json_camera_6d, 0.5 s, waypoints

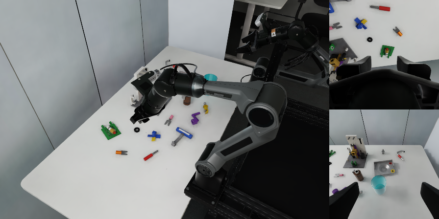R 352 -294 1123, -76 11 64, 46 -61 65, 100. L -66 20 846, -33 42 85, -68 52 -52, 47. Camera 851, 0 -73 -69
{"right": {"position": [0.352, -0.294, 1.123], "rotation": [-0.459, -0.785, -0.415, 0.457, -0.610, 0.647], "gripper": 0.100}, "left": {"position": [-0.066, 0.020, 0.846], "rotation": [0.655, 0.747, -0.111, -0.679, 0.518, -0.521], "gripper": 0.047}}

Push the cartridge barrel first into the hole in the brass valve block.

{"right": {"position": [0.352, -0.294, 1.123], "rotation": [-0.459, -0.785, -0.415, 0.457, -0.610, 0.647], "gripper": 0.100}, "left": {"position": [-0.195, 0.042, 1.003], "rotation": [0.703, 0.656, -0.275, -0.700, 0.568, -0.433], "gripper": 0.034}}
